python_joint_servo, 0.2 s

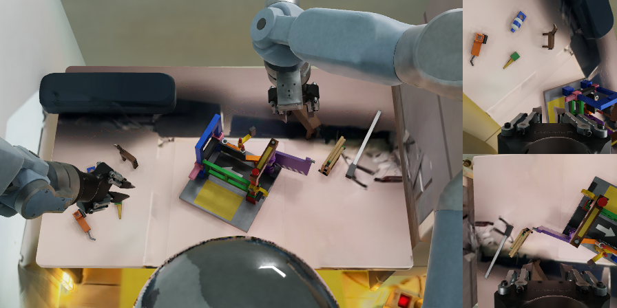R joints 49 73 -111 74 0 33 -50, 557 -188 190, 3 -18 -98, 11 98 -17, 43. L joints -66 -72 149 -108 150 14 13, 447 155 174, 25 -44 -86, 64 -59 48, 20. Camera 5 8 1215, 43 -5 -90, -11 -99 0
right.servo_j([0.858, 1.270, -1.939, 1.297, -0.006, 0.580, -0.878])
right.gripper.move(0.043)
left.servo_j([-1.147, -1.250, 2.607, -1.886, 2.621, 0.247, 0.230])
left.gripper.move(0.020)

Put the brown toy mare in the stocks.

right.servo_j([0.802, 1.278, -1.937, 1.216, -0.151, 0.650, -0.825])
right.gripper.move(0.044)
left.gripper.move(0.022)
